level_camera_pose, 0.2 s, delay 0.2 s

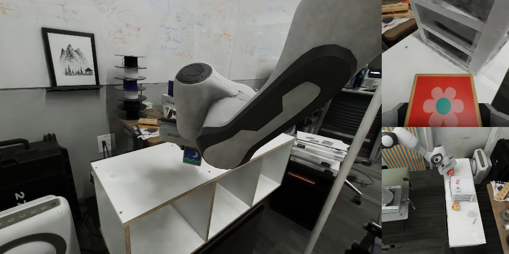R 31 273 509, 8 85 52, 98 3 -21, 57. Camera 668, 3 37 93, 100 -7 0
R508568377508585552598503479057

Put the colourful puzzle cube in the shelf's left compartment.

R512564374511585551598500479053
